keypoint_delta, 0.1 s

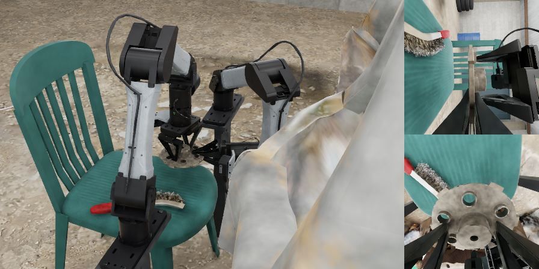R -57 768 1169, -1 100 -2, 52 2 85, 70. L -14 784 1176, -100 0 -7, 0 -100 2, 5. Camera 1296, 0 52 85, 100 0 0

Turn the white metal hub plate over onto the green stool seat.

R499493498499502500503498508 L500500500500505500500495500
